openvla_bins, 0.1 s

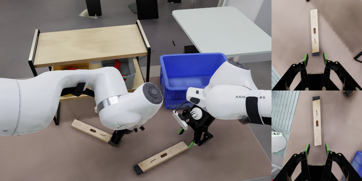R 194 190 840, -37 77 52, -47 -64 61, 62. L -80 178 856, -38 49 78, 43 -65 62, 62. Camera 806, 0 -69 -73

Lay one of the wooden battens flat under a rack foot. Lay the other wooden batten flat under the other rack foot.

128 131 131 128 128 128 180 128 130 130 128 128 128 180
